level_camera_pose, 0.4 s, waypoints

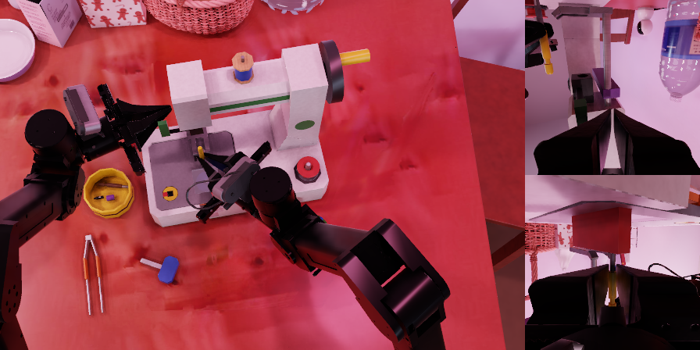R -101 1000 420, -73 23 64, -66 1 -75, 7. L -158 919 471, 90 0 44, -44 0 90, 3. Camera 1106, 0 93 36, 100 0 0
R475750355427523564434501425007 L460730368590500544456500590003

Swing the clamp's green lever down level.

R474750359427523564435501424000
